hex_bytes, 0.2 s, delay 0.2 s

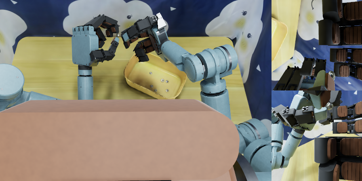R -31 565 460, -95 10 -29, 9 -82 -57, 20, tips -72 -79 103, -72 -106 109, -50 -118 108, -14 -81 62, 5 -92 53. L -51 559 477, 81 43 40, -25 -36 90, 8, tips -68 84 97, -69 107 104, -42 105 95, -12 82 61, 8 92 53. Camera 846, 1 90 44, 100 -1 0

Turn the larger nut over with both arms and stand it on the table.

7F880B807800800800D93800800800800800800800800800800800800800800800800800800800800800F4D800800800800800800800800800800800800800800800
